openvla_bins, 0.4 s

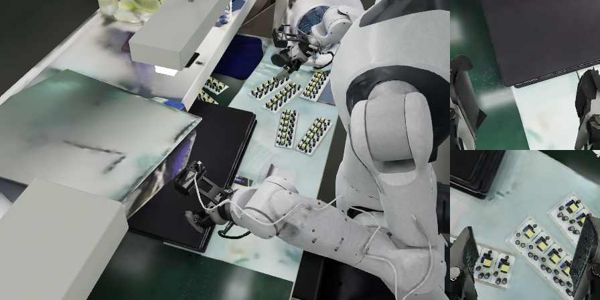R 169 -264 1474, -73 49 48, -7 -75 65, 77. L -57 130 1026, -58 8 81, 56 -68 47, 76. Camera 1044, 0 -70 -72

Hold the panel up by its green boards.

147 166 118 144 124 74 124 156 102 155 139 167 100 42
